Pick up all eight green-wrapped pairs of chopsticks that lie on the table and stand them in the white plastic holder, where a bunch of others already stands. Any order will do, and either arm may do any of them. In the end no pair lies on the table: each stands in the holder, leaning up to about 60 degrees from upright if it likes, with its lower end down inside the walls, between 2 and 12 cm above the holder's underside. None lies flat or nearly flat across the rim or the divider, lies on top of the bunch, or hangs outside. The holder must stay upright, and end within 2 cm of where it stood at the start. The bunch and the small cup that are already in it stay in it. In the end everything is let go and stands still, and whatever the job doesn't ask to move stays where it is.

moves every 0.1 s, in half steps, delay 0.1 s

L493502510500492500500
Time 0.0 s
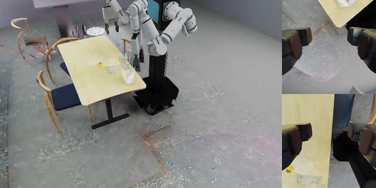C542 R419752788501600500589499547101e457706759 L498725582509599505528493596102e534682570

R498498504 L486510529500484500500
R498498504 L469518554497468501500e498496499
L455522574499454502500e495494502
L451526581499452502500
L446528591498450504500
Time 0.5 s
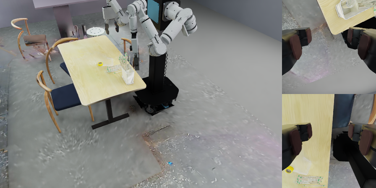C542 R419752788501600500589499546101e457706759 L491728592506600505498495600102e532682572

L444530595499448502500
L445528593501448503500e468512538
L449528591501444503500e471510537
L452528583500442500500
L453526586500442500500
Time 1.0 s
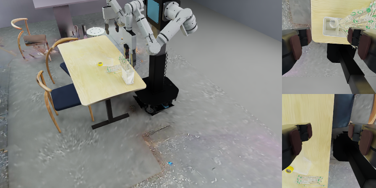C542 R419752788501600500589499546101e457706759 L475734614499600505446495584102e524686582

L454524584500440500500
L454526584502440501500
L500500500500500500500
L500500500500500500500
L491518505499464497500
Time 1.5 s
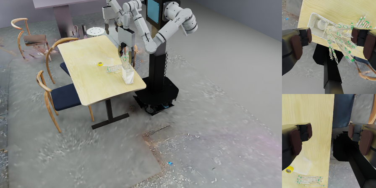C542 R419752788501600500589499547101e457706759 L467736622494600504422493563102e518688590

L495512529503494499500
L505504509
L503504508
L502504510
L502502510
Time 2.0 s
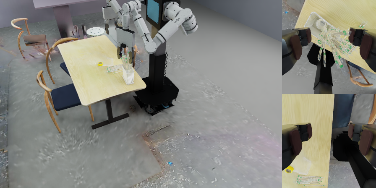C542 R419752788501600500589499547101e457706759 L466738623495600504417494555102e518689591

L502502505
L501502503
hold
L499486502
L497470501
L496454500
L496442500
L490430506500496500500
L485422513498494499500
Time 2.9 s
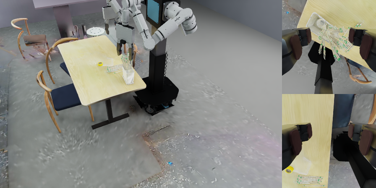C542 R419752788501600500589499547101e457706759 L466728624495600504417494555102e514682594

L472446547504472497500
L461474579509450495500
L464490587511444492500
L468494582513442491500
L467498580514440489500
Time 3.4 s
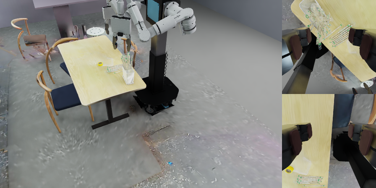C542 R419752788501600500589499547101e457706759 L458719640498600509402496520102e506672605

L468502578514440489500
L465516583512444493500e490506538
L461530588512448495500e492520538
L459562569502476505500
L458588557493502514500
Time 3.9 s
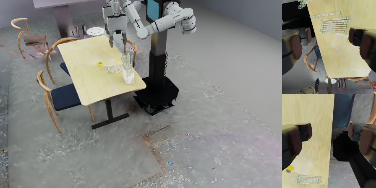C542 R419752788501600500589499547101e457706759 L448722660496598518405502469102e503674617

L466606546486514515500
L471612537482520513500
L480602532487512509500
L486590529494502504500
L493564519497498501500
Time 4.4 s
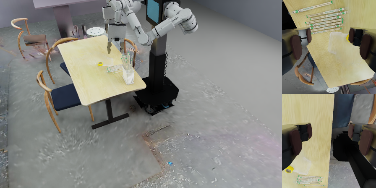C542 R419752788501600500589499547101e457706759 L439748671485599508403487479102e506689622

L498542508
L500518504
L500506500
hold
hold
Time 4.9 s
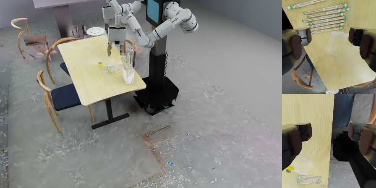C542 R419752788501600500589499547101e457706759 L438755673485599508403487478102e508695623

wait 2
L493512505501496503500
L485526513503492508500
L469556522504486515500
L455578531505482521500e549596531
L461582534508484520500e558604544
L467578539511484519500
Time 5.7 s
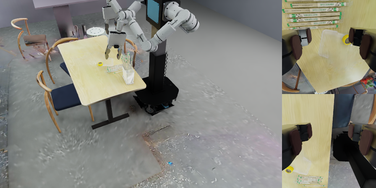C542 R419752787501600500589499547101e457706759 L429768677471595508409475466102e514707626

L478558522505490512500
L493542510503496504500e535544537
L499520506e523530538
L506510510
hold
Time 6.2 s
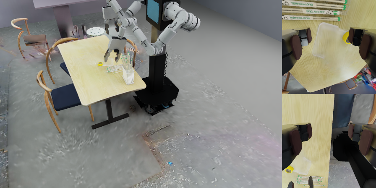C542 R419752787501600500589499547101e457706759 L424778682463592510414470459102e523721633

hold
hold
L496508500
L490518502
L494526499e519520534
L500530496e526526537
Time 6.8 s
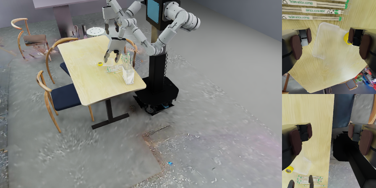C542 R419752787501600500589499547101e457706759 L423781682463592510414470459102e524721633

L506526501
L503516495
L501506476
L501500462e510508494
L506500452e515512487
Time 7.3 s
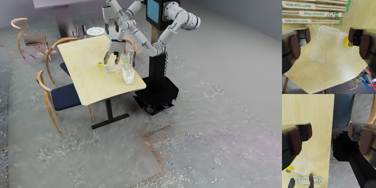C542 R419752787501600500589499547101e457706759 L423784679463592511414470459102e528725636

L512502448
L512500457
L511500470
L506502483
L503500495
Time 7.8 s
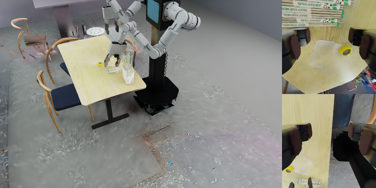C542 R419752787501600500589499547101e457706759 L425784669463592510414470459102e530727632

L500482500
L500466500
L474456503490506497500
L445450506482514496500
L424462509477520493500e406386509
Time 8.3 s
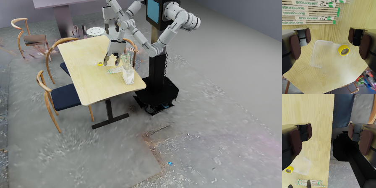C542 R419752787501600500589499547101e457706759 L423779668466594507412470463102e525721633

L415482509474524489500e403360508
L438492498476516495500
L464494496482506500500
L483500498490502502500
L496498496
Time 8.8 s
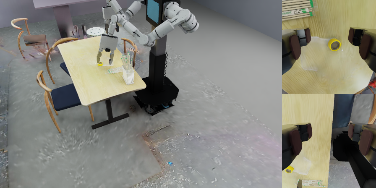C542 R419752787501600500589499547101e457706759 L409776671471595494406470481102e508697635

hold
hold
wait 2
L491502487500504500500
L481504475500506500500
L474508463500508500500
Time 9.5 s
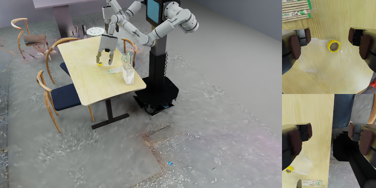C542 R419752787501600500589499547101e457706759 L407776669470595494406469483102e507696634

L469514454500510500500
L472522453500508500500
L477526460500508500500
L488530474
L495532487
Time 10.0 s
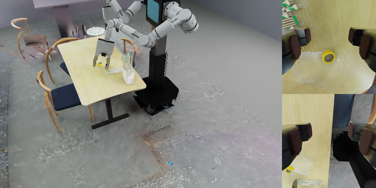C542 R419752787501600500589499547101e457706759 L400781659469595496405469491102e507695628

L500526496
L503518499
L502512501
L500508500
L500508500
